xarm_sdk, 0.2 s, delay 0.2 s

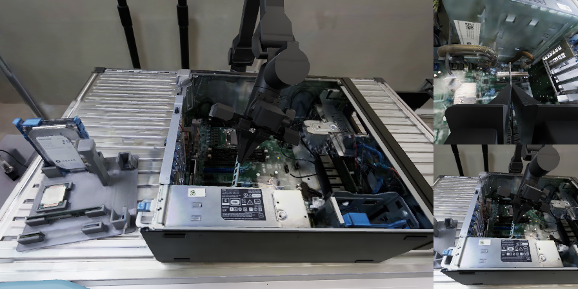R 393 233 115, 70 13 -70, 44 -86 27, 0. Camera 668 330 471, -57 -34 -75, -56 82 6
arm.set_servo_cartesian([392.6, 233.1, 115.3, 159.0, -41.1, 41.1])
arm.set_gripper_position(0)

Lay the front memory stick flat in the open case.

arm.set_servo_cartesian([398.0, 240.5, 107.9, 158.9, -41.1, 40.9])
